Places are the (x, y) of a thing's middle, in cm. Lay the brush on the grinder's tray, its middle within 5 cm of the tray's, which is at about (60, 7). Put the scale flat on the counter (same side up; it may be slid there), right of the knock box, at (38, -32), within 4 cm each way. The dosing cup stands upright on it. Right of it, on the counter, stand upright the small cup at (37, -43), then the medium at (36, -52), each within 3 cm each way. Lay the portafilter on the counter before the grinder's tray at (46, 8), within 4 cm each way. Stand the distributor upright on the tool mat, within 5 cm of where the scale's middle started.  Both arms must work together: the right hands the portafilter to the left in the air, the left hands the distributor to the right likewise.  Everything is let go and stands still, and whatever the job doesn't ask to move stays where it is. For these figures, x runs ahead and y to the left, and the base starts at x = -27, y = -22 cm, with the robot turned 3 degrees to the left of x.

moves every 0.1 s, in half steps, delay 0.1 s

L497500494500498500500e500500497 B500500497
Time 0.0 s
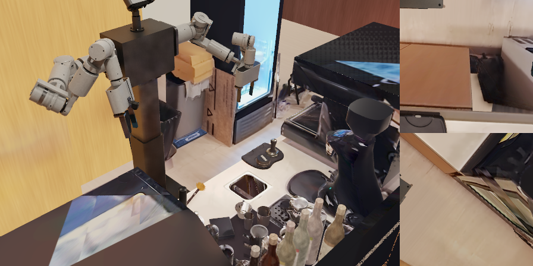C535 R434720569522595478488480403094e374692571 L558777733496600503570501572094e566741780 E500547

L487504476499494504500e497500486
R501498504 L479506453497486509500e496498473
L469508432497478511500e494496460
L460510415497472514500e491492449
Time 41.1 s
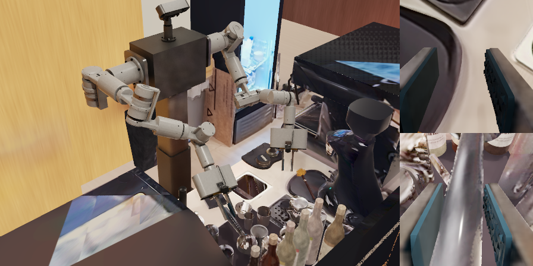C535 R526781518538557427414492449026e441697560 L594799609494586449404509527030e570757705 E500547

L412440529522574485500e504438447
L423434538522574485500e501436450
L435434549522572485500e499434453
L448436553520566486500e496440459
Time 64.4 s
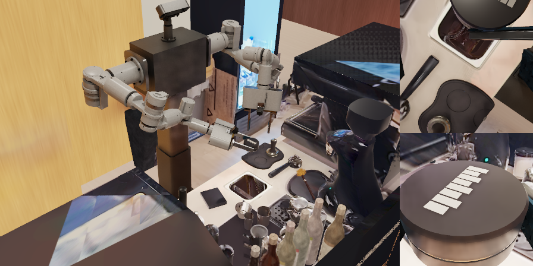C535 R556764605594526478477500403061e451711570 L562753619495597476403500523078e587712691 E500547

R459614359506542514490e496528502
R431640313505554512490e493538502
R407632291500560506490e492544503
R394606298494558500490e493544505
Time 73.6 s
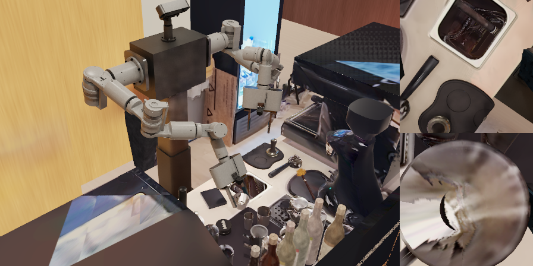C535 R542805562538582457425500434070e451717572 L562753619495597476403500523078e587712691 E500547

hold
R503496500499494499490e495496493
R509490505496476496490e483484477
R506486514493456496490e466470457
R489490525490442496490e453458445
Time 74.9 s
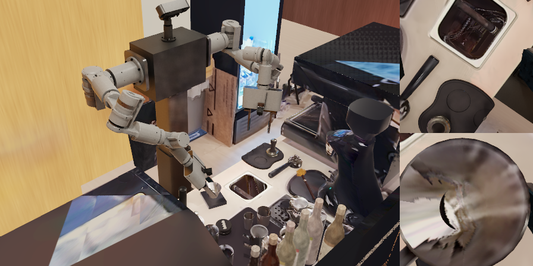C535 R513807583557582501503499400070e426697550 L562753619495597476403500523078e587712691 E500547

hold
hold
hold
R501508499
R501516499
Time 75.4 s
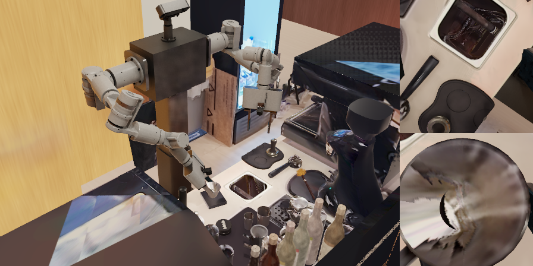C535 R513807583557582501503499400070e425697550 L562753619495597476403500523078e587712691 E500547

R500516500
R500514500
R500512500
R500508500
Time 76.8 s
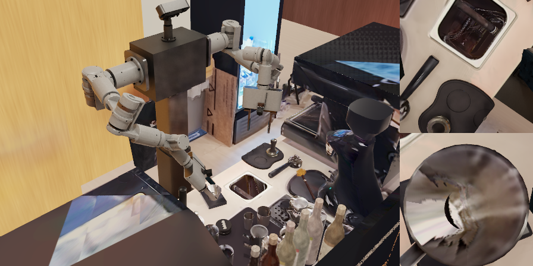C535 R514808584558582502503500400088e426698550 L562753619495597476403500523078e587712691 E500547

R528446477
R534452471
R534464474
R520482486
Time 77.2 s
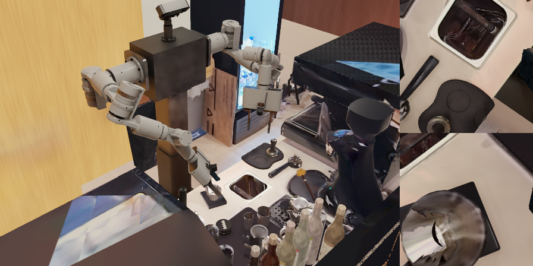C535 R519798579557582501503499400088e427689552 L562753619495597476403500523078e587712691 E500547

R505496497
hold
hold
R511498497e504504501
R540496482498504496500e512516505
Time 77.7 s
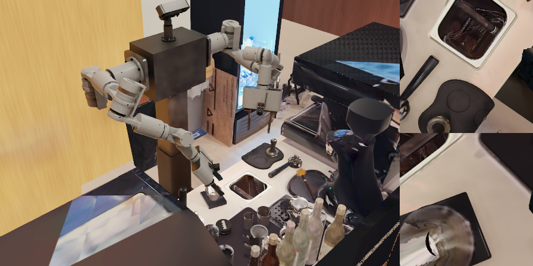C535 R521797577557582501503499400088e428688552 L562753619495597476403500523078e587712691 E500547

R573490466500508492500e519530506
R595486453499508489500e525542508
R601486440501512487500e526550513
R598488429502514486500e528554514
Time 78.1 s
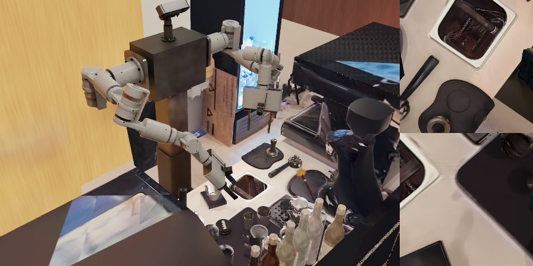C535 R538794568563578496498497400088e432695554 L562753619495597476403500523078e587712691 E500547

R585492429504514487500e525554517
R564496434501514490500e522548517
R544500448502512491500e516536515
R524502467501508496500e510522509
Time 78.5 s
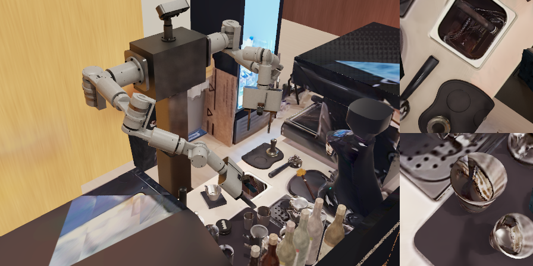C535 R555793553569572490488499401088e437705557 L562753619495597476403500523078e587712691 E500547

R508502488e504508504
hold
hold
hold
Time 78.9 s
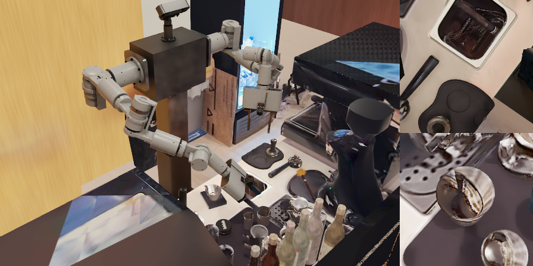C535 R557792550570570489485499401088e438707558 L562753619495597476403500523078e587712691 E500547

hold
R504508498500500500492
R510518498501500501492
R513522498
R511522499
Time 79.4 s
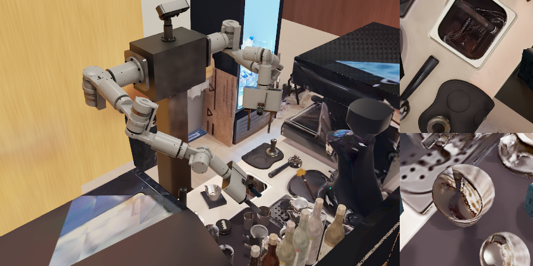C535 R558795550570571489485499401082e440710560 L562753619495597476403500523078e587712691 E500547

R511522499
R511520499
R511522499
R511522499
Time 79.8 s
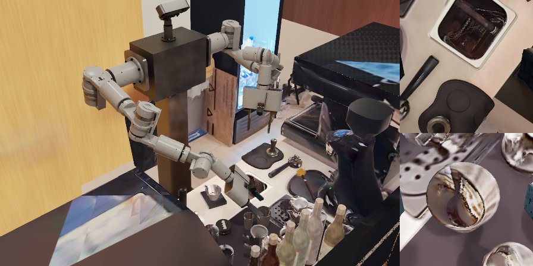C535 R561799549569571489485499401081e442716563 L562753619495597476403500523078e587712691 E500547

R510522501
R508522500
R508522500
R508522500
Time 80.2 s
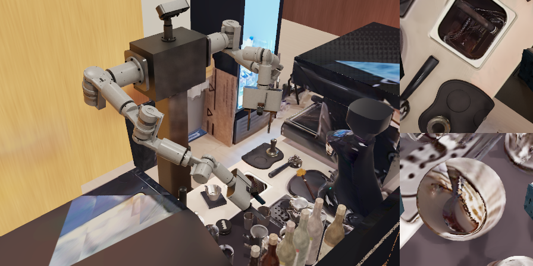C535 R563804549569571489485499401081e444721566 L562753619495597476403500523078e587712691 E500547

R509522502
R509522502
R504514501501498499460
R501504501501498499460
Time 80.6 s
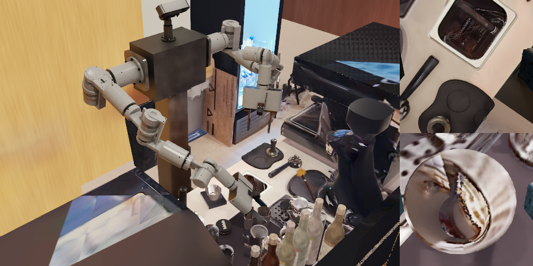C535 R565808549570571489486499401076e447725570 L562753619495597476403500523078e587712691 E500547

R500500500500502500460
R500500500500500500460
R500500500500498500460
R500500500500502500460
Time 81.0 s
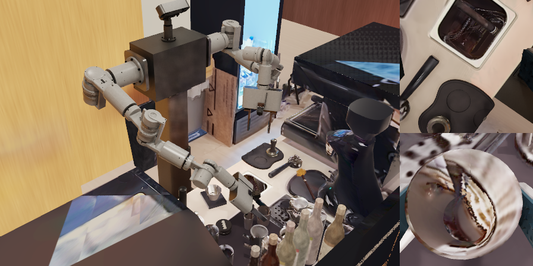C535 R565809550570571490487499401061e447726570 L562753619495597476403500523078e587712691 E500547

R490480499
R482458500
R450446499
R422440500
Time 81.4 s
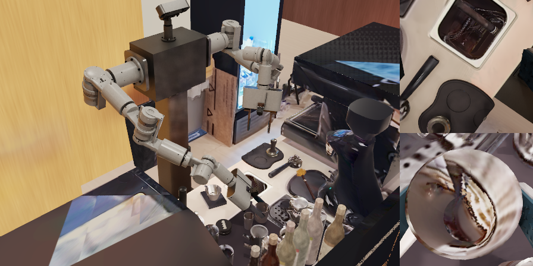C535 R561803551570571491485502401061e443719565 L562753619495597476403500523078e587712691 E500547

R410438495
R412434496
R411434498
R412432499
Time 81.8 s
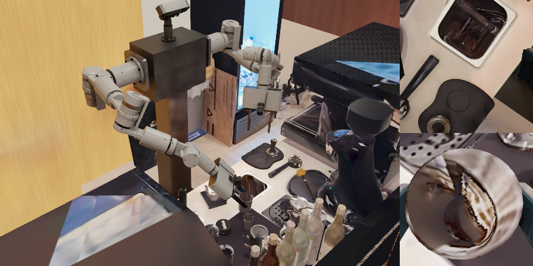C535 R543790552569571490485501401061e429697552 L562753619495597476403500523078e587712691 E500547

R413434498
R412436499
R426446498
R440456498
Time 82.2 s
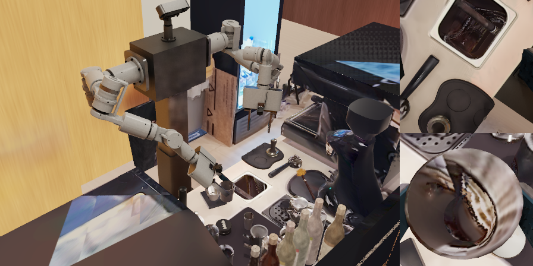C535 R525777553570571491486500401061e414682548 L562753619495597476403500523078e587712691 E500547

R470478497
R496494499
hold
hold
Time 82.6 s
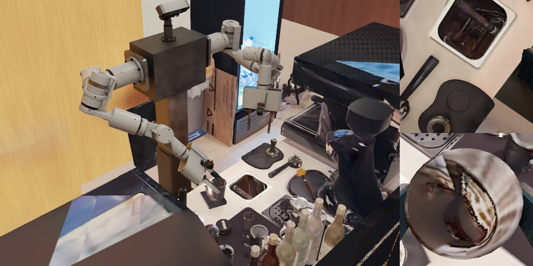C535 R518773552570571489485500401061e406677547 L562753619495597476403500523078e587712691 E500547

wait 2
R497504500501500501490e500498500
R492512503503504505490e504502501
R486524506506508508490e510506501
R479536508506512511490e516510501
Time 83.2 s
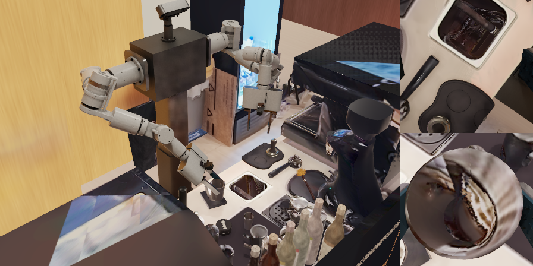C535 R516775552567573489483501402061e407678547 L562753619495597476403500523078e587712691 E500547

R475546510508516515490e520512502
R468552512508518518490e524516503
R461554511507524519490e527518503
R457556510505526521490e529520504
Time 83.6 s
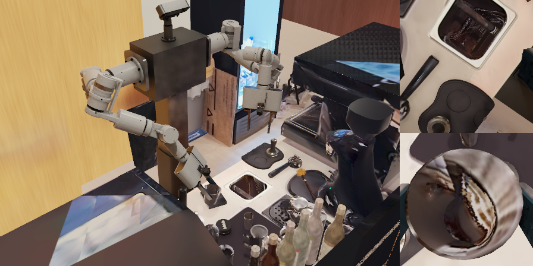C535 R510785554557581485469505405061e411680547 L562753619495597476403500523078e587712691 E500547

R452554508504528520490e531524504
R449550506502534518490e533526505
R449546503500536518490e536528508
R448538502497536516490e535528509
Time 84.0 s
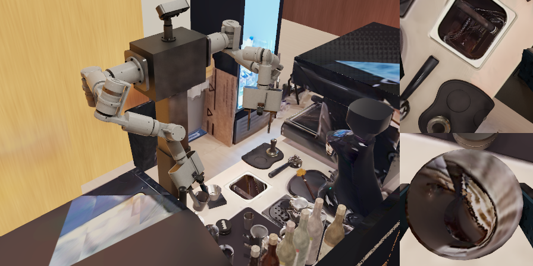C535 R498797555537589474442500418061e419686549 L562753619495597476403500523078e587712691 E500547

R449530500492538512490e535530509
R450522496489540509490e535530512
R454514497489540506490e533530514
R457506494487538502490e531530514
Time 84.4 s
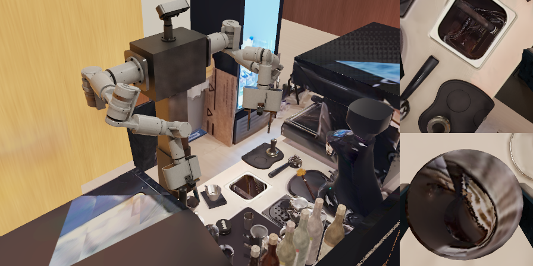C535 R488802555522589461422492438061e426692551 L562753619495597476403500523078e587712691 E500547

R461500495486536498490e531530514
R467494495483536495490e531532517
R471488496483534493490e531532517
R474484499484532491490e525528517
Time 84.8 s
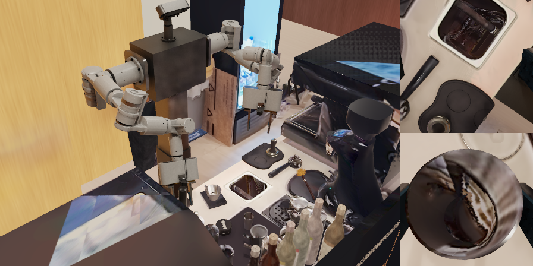C535 R480801553510584446407489464061e433699554 L562753619495597476403500523078e587712691 E500547

R477480498484530491490e524526516
R482480500484526488490e521524516
R484480499487522488490e518520513
R489482501488518489490e513516512
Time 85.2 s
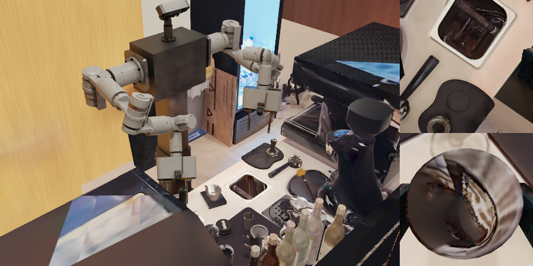C535 R475797553504576435401494487061e437704557 L562753619495597476403500523078e587712691 E500547

R492486500490514491490e512516511
R493490502493510493490e507510507
R496494502497506497490e504504504
Re501502501
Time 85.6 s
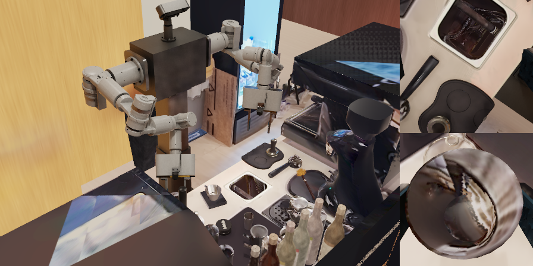C535 R474794553502571429400500497061e440707559 L562753619495597476403500523078e587712691 E500547

hold
hold
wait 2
R500510500
R500520500499498499490
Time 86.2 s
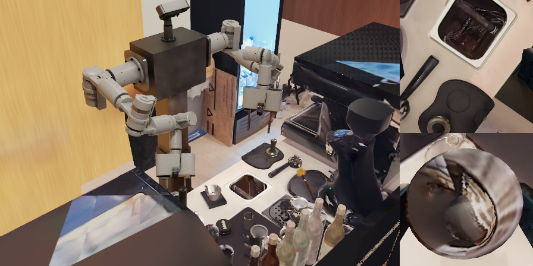C535 R474795553501571430400500498061e440708559 L562753619495597476403500523078e587712691 E500547

R500522500
R500524500
R500524500
R500524500
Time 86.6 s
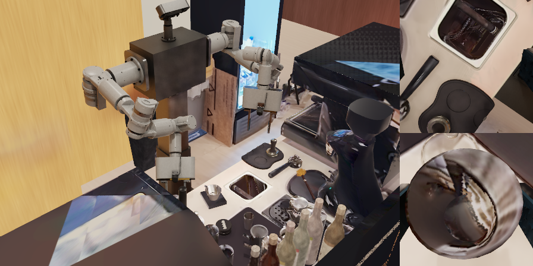C535 R473799553502570429400500497061e440711560 L562753619495597476403500523078e587712691 E500547

R501524501
R501524501
R500524500
R500524500
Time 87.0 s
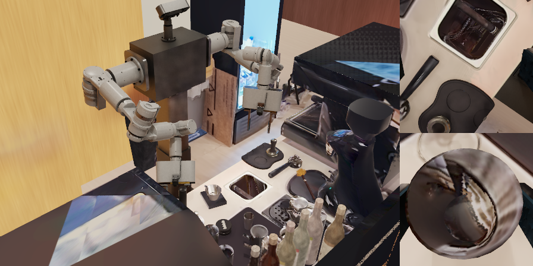C535 R474804553502570429400500497061e440714561 L562753619495597476403500523078e587712691 E500547

R500520500
R500516500
R500510500
R500506500
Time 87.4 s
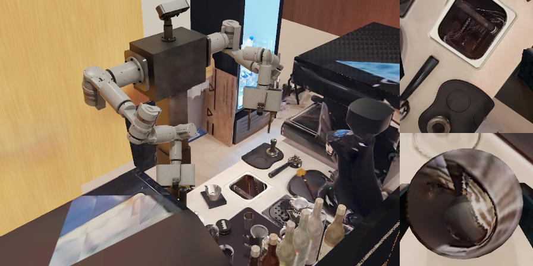C535 R474808553502570429400500497061e440717561 L562753619495597476403500523078e587712691 E500547

R500504500500500500516
R500500500500500500516
R501500501500500500512
hold
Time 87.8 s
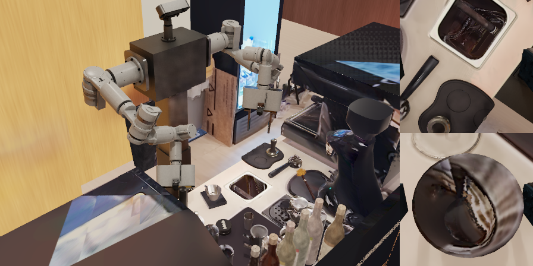C535 R474809553502570429400500497076e440718562 L562753619495597476403500523078e587712691 E500547

hold
hold
R500484500
R500470500
R507456498
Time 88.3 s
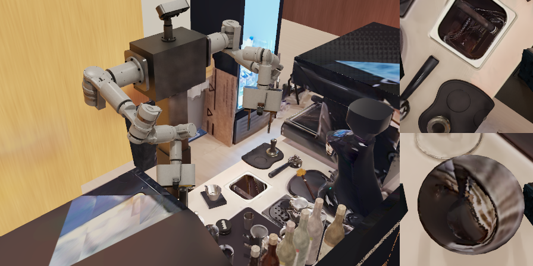C535 R474807553503570429400500496076e441716562 L562753619495597476403500523078e587712691 E500547

R514446496
R520452496
R524460497
R514480499
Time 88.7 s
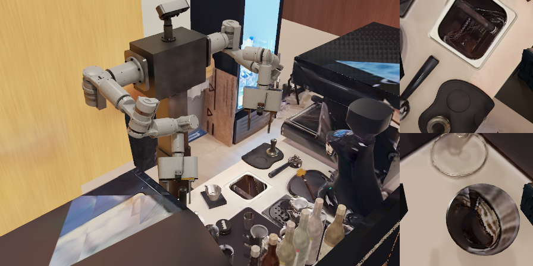C535 R477797553503570429400500496076e441710561 L562753619495597476403500523078e587712691 E500547

R503496500
hold
hold
R514504499500496500500e503500503
R558512498503486497500e507502507
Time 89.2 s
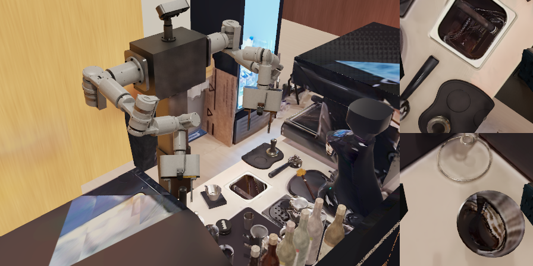C535 R479795553503570429400500496076e442708561 L562753619495597476403500523078e587712691 E500547

R609518495502472494500e512504511
R647516489500462492500e516506515
R669506487495454490500e518506516
R676492486490448491500e518506519
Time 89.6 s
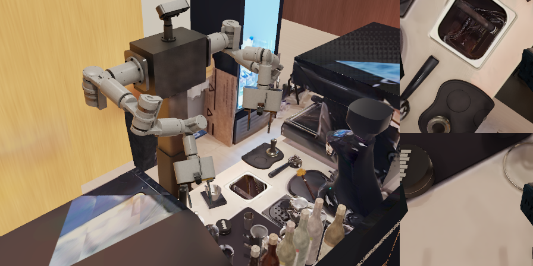C535 R504798550522570432404504473076e444709563 L562753619495597476403500523078e587712691 E500547

R666478485483448493500e518506519
R642470488478454494500e517506517
R606474492481464497500e512504513
R561484495489478498500e507502507
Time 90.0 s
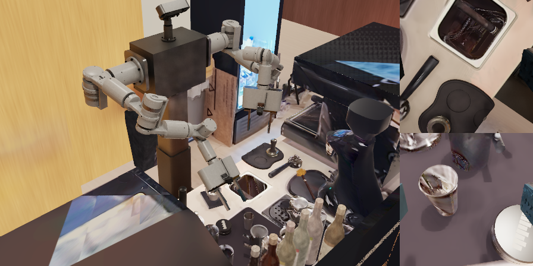C535 R538794547549560437421501439076e448710567 L562753619495597476403500523078e587712691 E500547

R523492499496492499500e503500503
R504498501
hold
hold
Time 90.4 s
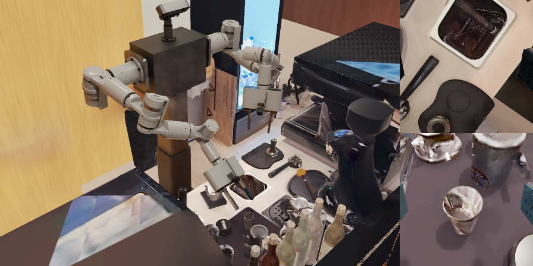C535 R543792547554557438425500434076e449711568 L562753619495597476403500523078e587712691 E500547

hold
R503510497500500500484
R505518494500500500484
R508520494500500500492
R508520494
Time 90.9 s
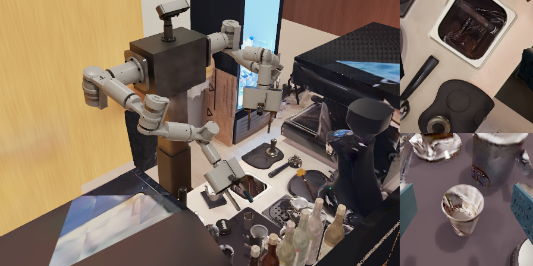C535 R544795546554557438425500434062e449712569 L562753619495597476403500523078e587712691 E500547

R505522494
R507522495
R508520494
R508520494e495528503
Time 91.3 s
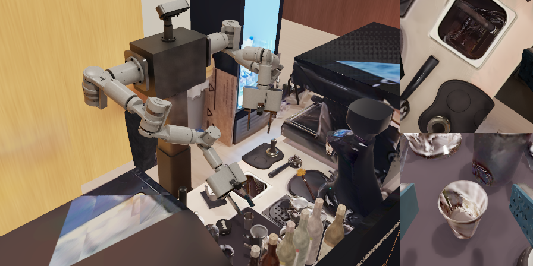C535 R545799544554557438425500434061e450716570 L562753619495597476403500523078e587712691 E500547

R507522493e495530503
R505522491
R507520493
R507522495
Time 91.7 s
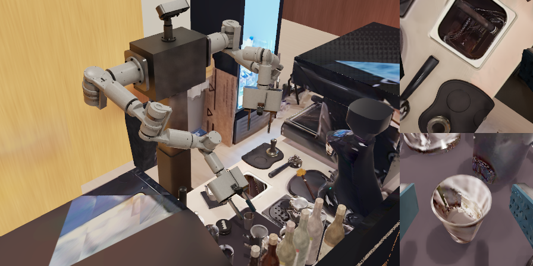C535 R547804542554557438425499434061e450721572 L562753619495597476403500523078e587712691 E500547

R507520495
R507520493
R504510496501500501460
R501502501501500501460
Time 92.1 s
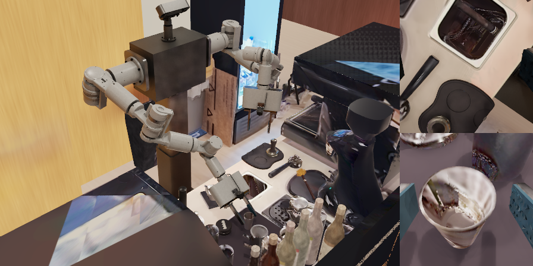C535 R548808541553557438425499434055e450724574 L562753619495597476403500523078e587712691 E500547

R501500501501500499460e494510498
R500500500501500499460e494510498
R499500499500500500460
R499500499499500501460
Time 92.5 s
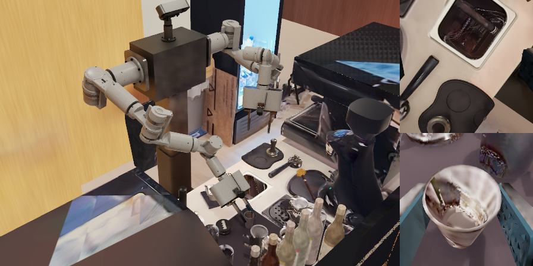C535 R549808542554558439425500433041e450725573 L562753619495597476403500523078e587712691 E500547

R493480505
R486462506
R461450516
R435446525
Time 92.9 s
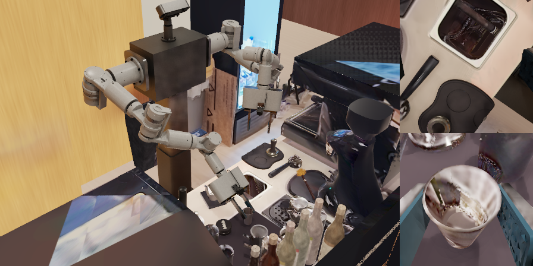C535 R546803544555558439426500433040e448721570 L562753619495597476403500523078e587712691 E500547

R427442528
R425440530
R437450522
R450458517
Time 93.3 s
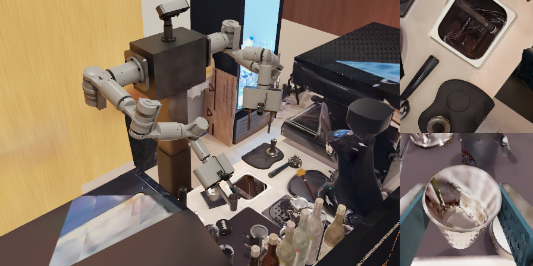C535 R531791551555558440426500433040e442712562 L562753619495597476403500523078e587712691 E500547

R474476509
R496494502
hold
hold
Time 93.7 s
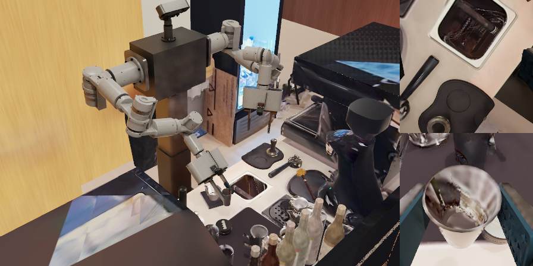C535 R526787553554558439426500433040e440708559 L562753619495597476403500523078e587712691 E500547

hold
R489508506499498499490e499504499
R454532521496494499490e494512497
R416556537493486502490e490518494
R389568549496482502490e488520492
R381562555500480500490e490520493
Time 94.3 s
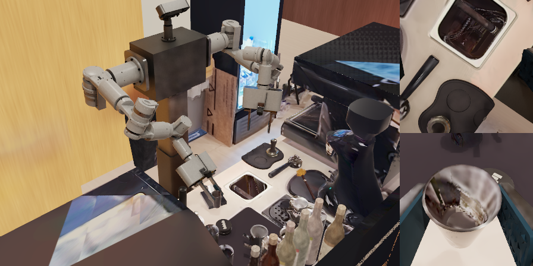C535 R513796559559556442430498428040e438710558 L562753619495597476403500523078e587712691 E500547

R394548553504482501490e491518495
R431528535504488501490e494512497
R475508513e499504499
hold
